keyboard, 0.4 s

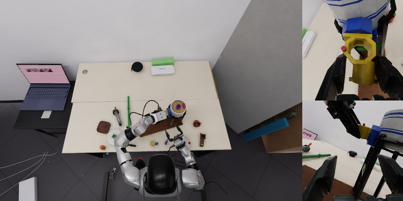R 115 959 264, -53 -34 77, 83 -36 42, 69. L 65 908 343, 65 57 50, 35 36 -87, 39. Camera 1116, -1 90 44, 100 1 0

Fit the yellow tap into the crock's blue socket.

L> a1 w2 i13 j4 x14
